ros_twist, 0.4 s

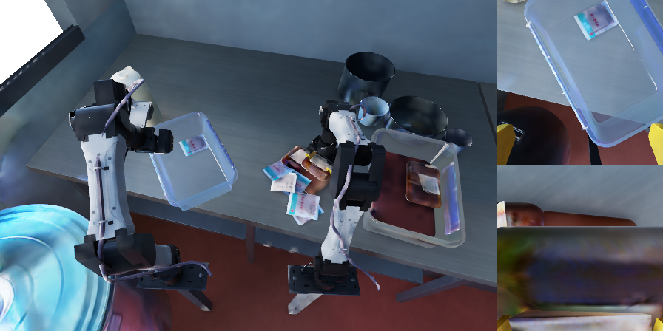R 372 -246 90, -2 1 -100, -68 -73 1, 65. L 275 278 311, 49 1 -87, 0 -100 -1, 94. Camera -179 -20 890, 56 3 -83, 3 -100 -1

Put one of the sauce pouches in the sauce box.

right_twist: {linear: {x: -0.003, y: 0.000, z: -0.006}, angular: {x: 0.00, y: 0.01, z: 0.00}}
right_gripper: {position: 0.060}
left_twist: {linear: {x: 0.000, y: 0.000, z: 0.000}, angular: {x: 0.00, y: 0.00, z: 0.00}}
left_gripper: {position: 0.094}
